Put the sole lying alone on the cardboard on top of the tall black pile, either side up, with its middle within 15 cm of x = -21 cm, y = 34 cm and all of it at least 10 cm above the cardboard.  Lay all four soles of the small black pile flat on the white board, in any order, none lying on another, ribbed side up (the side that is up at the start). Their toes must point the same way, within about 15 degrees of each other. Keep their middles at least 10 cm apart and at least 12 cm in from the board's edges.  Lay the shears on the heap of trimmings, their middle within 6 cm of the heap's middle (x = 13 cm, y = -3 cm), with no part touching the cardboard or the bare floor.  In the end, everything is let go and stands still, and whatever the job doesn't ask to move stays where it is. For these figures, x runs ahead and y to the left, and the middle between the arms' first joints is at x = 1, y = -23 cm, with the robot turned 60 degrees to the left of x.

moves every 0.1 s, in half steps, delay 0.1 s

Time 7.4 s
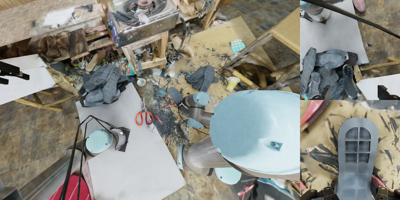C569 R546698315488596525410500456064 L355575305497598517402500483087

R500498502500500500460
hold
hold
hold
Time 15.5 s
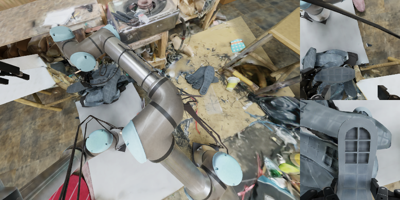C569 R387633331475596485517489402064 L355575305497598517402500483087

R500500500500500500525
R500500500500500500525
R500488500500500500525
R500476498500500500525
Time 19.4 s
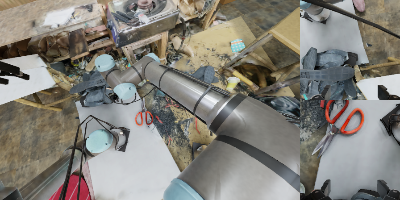C569 R442652311491599495423490437088 L355575305497598517402500483087

R655610391501580484500
R643598393503574486500
R630586402503566488500
R612572413504556490500
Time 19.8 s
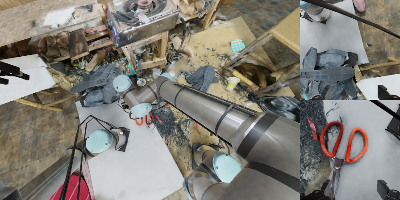C569 R460665298496600498406496466088 L355575305497598517402500483087

R593558430504546492500
R568542449502532494500
R545528468502520496500
R527516481500512498500
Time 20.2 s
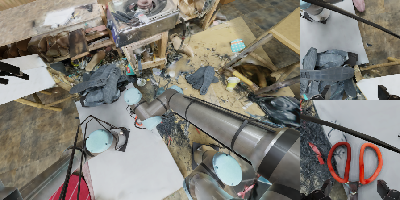C569 R472673289500600500401499486088 L355575305497598517402500483087

R516508491500506498500
R508504496
R504502498
hold
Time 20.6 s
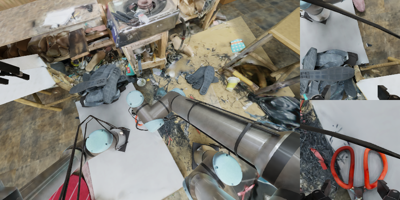C569 R474674287500600500401500489088 L355575305497598517402500483087

hold
R493524488
R478566467
R470588457
R474578461
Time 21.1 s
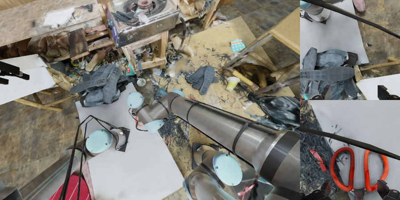C569 R473677286501600500400501490088 L355575305497598517402500483087

R481556471
R489532482
R494518490
R496508494
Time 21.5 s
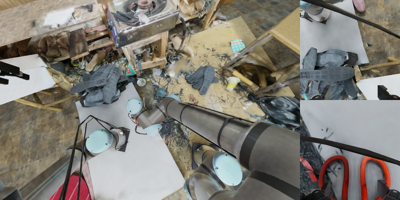C569 R471684282501600500400501490088 L355575305497598517402500483087

R498506498
hold
hold
hold
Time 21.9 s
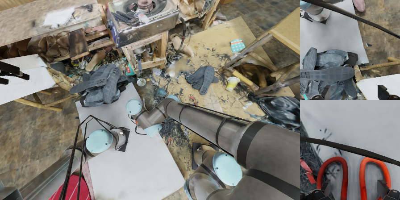C569 R471685282501600500401501490088 L355575305497598517402500483087

hold
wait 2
R500498500500500502460
R500498500500500500460
R500498500500500500460
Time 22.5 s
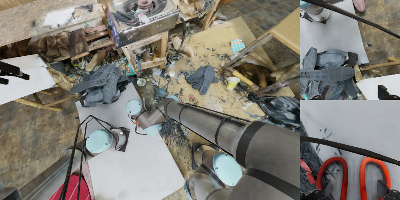C569 R470685282501600499401501490088 L355575305497598517402500483087

hold
R500498502500500500460
R500498502500500500460
R500500502500500500460
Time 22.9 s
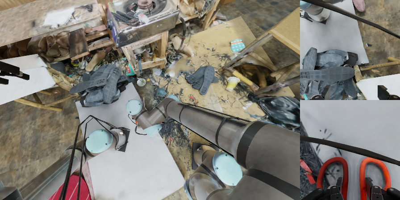C569 R470685281500600499401500490048 L355575305497598517402500483087

R500500502502500500460
R500498500500500500466
R500498498500500500468
R500498498500500500468
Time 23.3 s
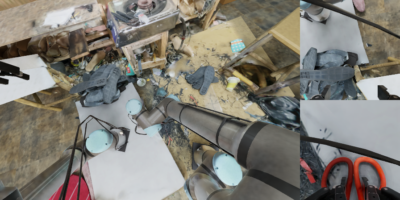C569 R470685282500600500401500490033 L355575305497598517402500483087

R500498498500500500468
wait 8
R500476500
R500450500
R526432509
R549422520
R573418529
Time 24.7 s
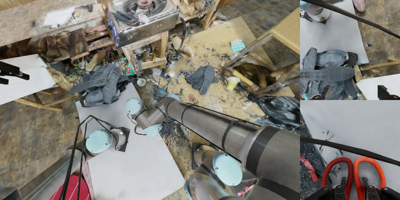C569 R471680282500600500401500489033 L355575305497598517402500483087

R590418534
R600420535
R604420535
R581440528
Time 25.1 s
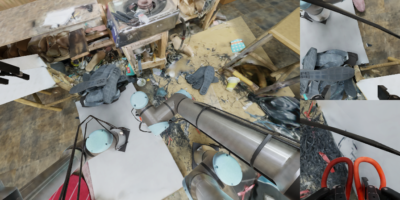C569 R481670285500600500401500489033 L355575305497598517402500483087

R557460519
R533478510
R518490505
R508496504
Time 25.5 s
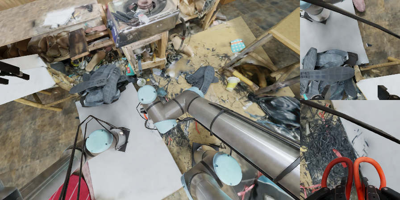C569 R488664288500600500401500489033 L355575305497598517402500483087

R504498502
hold
hold
hold
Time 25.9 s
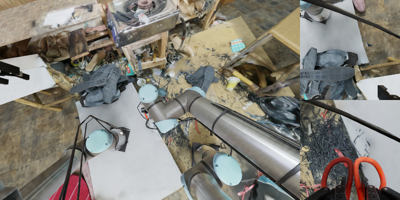C569 R490664288500600500401500490033 L355575305497598517402500483087

hold
R508518496500496500490
R535560486500490500490
R573612469500478500490
R611656443500468500490
R636676417500462500490
R640668401500460500490
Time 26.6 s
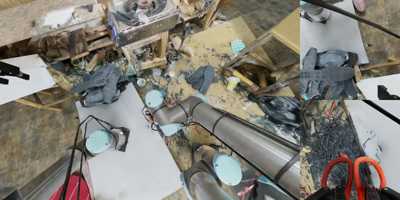C569 R497675285500600500402500482033 L355575305497598517402500483087

R616634406500468500490
R581588428500478500490
R548550454500486500490
R527526475500492500490
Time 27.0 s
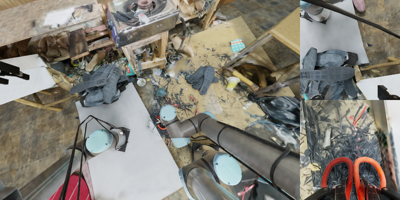C569 R511692275500600500405500469033 L355575305497598517402500483087

R513512487
R508506494
R504504496
hold
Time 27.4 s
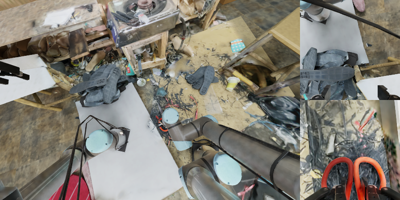C569 R513694273500600500406500466033 L355575305497598517402500483087

hold
hold
hold
R498498502500500500540
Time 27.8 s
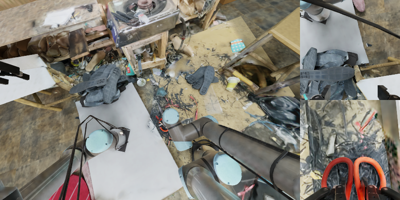C569 R513694272500600500406500466033 L355575305497598517402500483087

R498498502500500500540
R498486502500500500540
R498474502500500500540
R498448502500500500540
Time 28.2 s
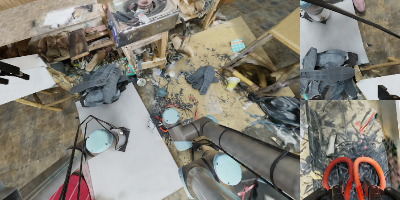C569 R513694273500600500406500466049 L355575305497598517402500483087

R498424500500500500531
R500414500500500500517
R500410500500500500515
R500430500500500500508
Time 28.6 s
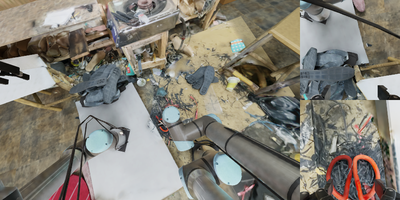C569 R513687273500600500406500466084 L355575305497598517402500483087

R500452500
R500472500
R500486500
R500492500
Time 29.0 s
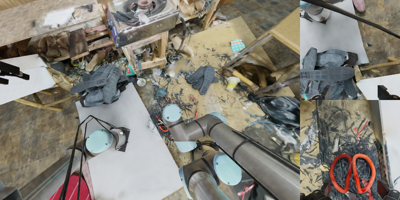C569 R513680273500600499406500466088 L355575305497598517402500483087

hold
hold
hold
hold
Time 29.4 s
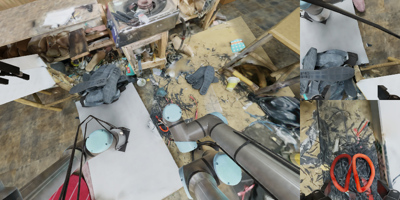C569 R513679273500600500406500466088 L355575305497598517402500483087

hold
R500502508500502500500
R506502534498508504500
R515500571498516508500
R532498621497528514500
R556498670497538520500
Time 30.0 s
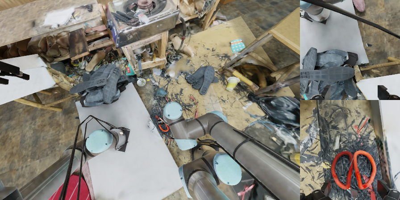C569 R514679276499600499405499469088 L355575305497598517402500483087

R590498714499546524500
R632500748501554528500
R615500699503544524500
R654504709505548526500
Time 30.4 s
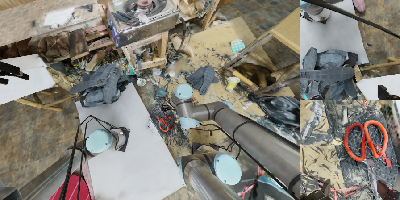C569 R523679300490599500401490486088 L355575305497598517402500483087

R694508711509552526500
R664506666507542520500
R708510672511546522500
R660508621509534516500
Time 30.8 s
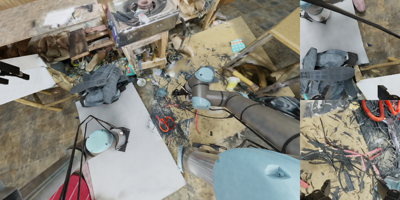C569 R542679324480598505402480506088 L355575305497598517402500483087

R704512627513538517500
R740514621515542517500
R699512595513534515500
R722514586515536513500
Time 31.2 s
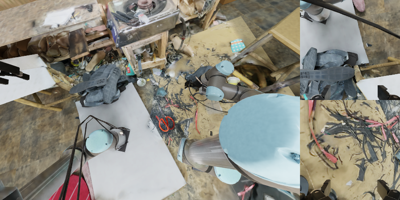C569 R565680340475596514406472520088 L355575305497598517402500483087

R721514568515534513500
R713514554515532511500
R676512538512526509500
R621510522508518506500
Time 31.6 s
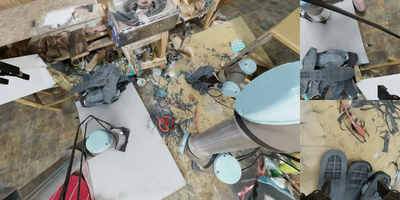C569 R591682349472593523411466531088 L355575305497598517402500483087

R573506511504512504500
R538504504502506502500
R518502503
R508502502
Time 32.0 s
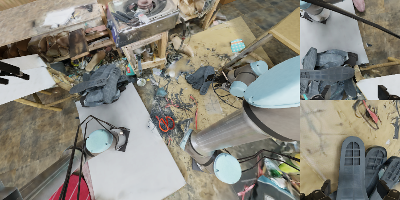C569 R602683351472592527414463536088 L355575305497598517402500483087

hold
hold
hold
hold
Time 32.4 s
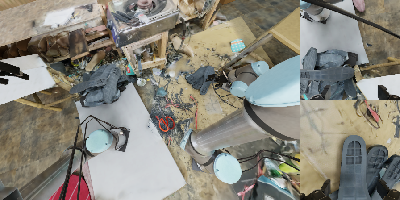C569 R603683351472592528414463536088 L355575305497598517402500483087

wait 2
R495522512
R488562535500498500500
R482584545
R482574539
R487554527
R491532514
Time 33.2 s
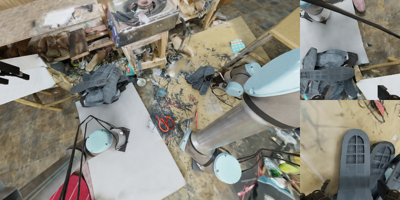C569 R602691356472592528414463535088 L355575305497598517402500483087

R494516508
R496508504
R498504502
hold
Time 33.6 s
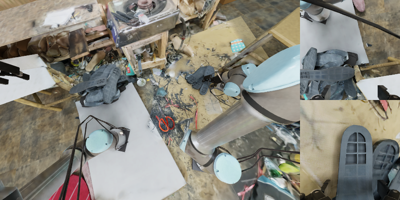C569 R601694357472592528414463535088 L355575305497598517402500483087

hold
hold
hold
R500498500500498500460
R500498500500498500460
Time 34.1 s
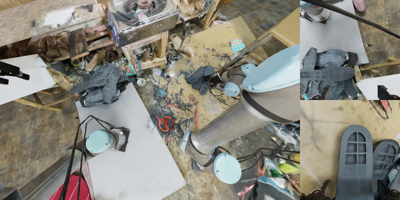C569 R601694357472592527414463535088 L355575305497598517402500483087

R500498500500498500460
hold
R500498500500500500460
R500498500500500500460
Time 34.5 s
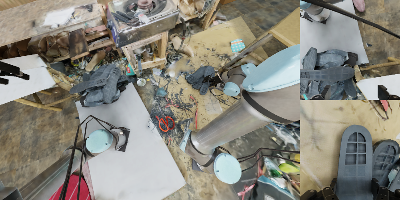C569 R601694357471592527414463534066 L355575305497598517402500483087

R500498500500500500460
R500498500500500500460
hold
hold
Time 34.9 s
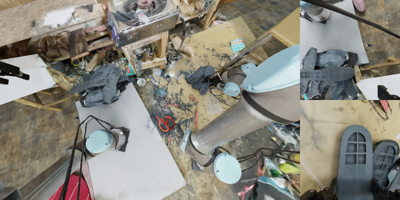C569 R601694357471592527414463534065 L355575305497598517402500483087

hold
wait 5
R500476500
R500452500
R500418500
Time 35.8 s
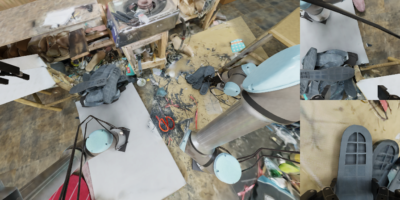C569 R601693357471592527414463534065 L355575305497598517402500483087

R500392500
R500408500
R500432500
R500460498
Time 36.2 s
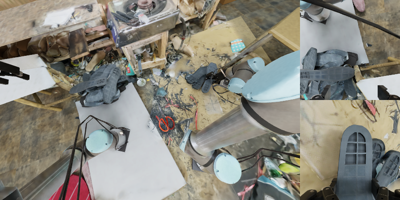C569 R601682357471592527414463534065 L355575305497598517402500483087

R500480500
R500490500
hold
hold
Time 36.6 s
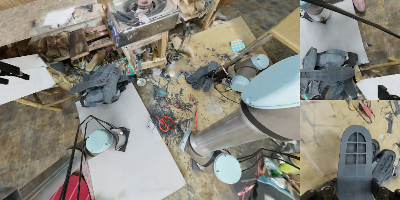C569 R601678357471592527414463534065 L355575305497598517402500483087

hold
R500504500
R500504500
R500504500
R500504498
R500504498
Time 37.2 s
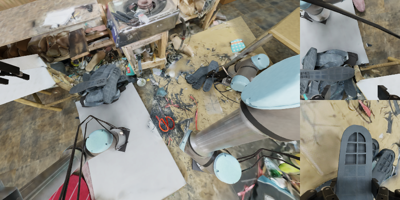C569 R601678357472592527414463534065 L355575305497598517402500483087

R498504498
hold
hold
hold
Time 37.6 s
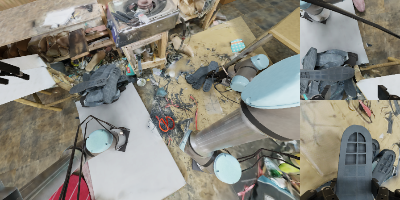C569 R601679357471592527414463534065 L355575305497598517402500483087

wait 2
R494498500
R472496501500498500490
R438494503498496500490
R398490503496492500490
R352486501494488498490
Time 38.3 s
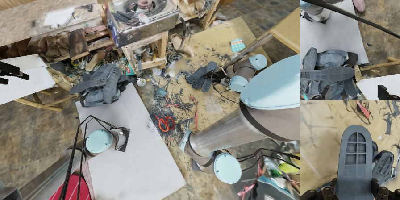C569 R598679357471592526414463534065 L355575305497598517402500483087

R309484493492484498490
R269482479490480498490
R234480460488478499490
R286484464490482498490
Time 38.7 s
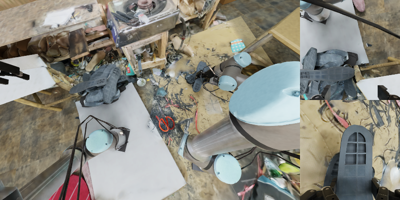C569 R577677356470593521411464530065 L355575305497598517402500483087

R267482443490480496490
R248480418490478496490
R296484428492482496490
R269482399490480494490
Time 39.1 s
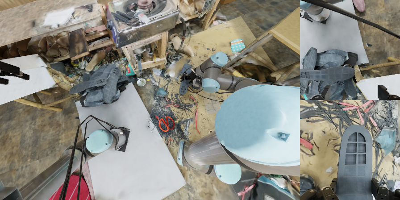C569 R548675350469594514409466524065 L355575305497598517402500483087

R249482366490476494490
R298484385492480494490
R279482348492478494490
R269480313492476492490
